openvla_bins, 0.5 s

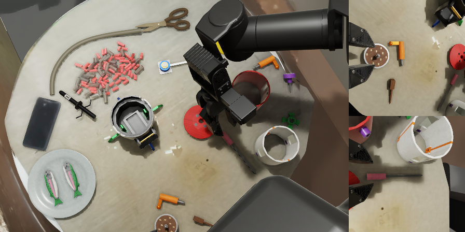R 130 31 962, 29 54 79, -79 61 -13, 37. L -30 296 880, 16 -27 95, 95 31 -7, 33. Camera 1005, 0 -22 -98

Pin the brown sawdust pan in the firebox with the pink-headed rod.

134 141 144 128 127 128 90 132 122 148 128 128 128 80
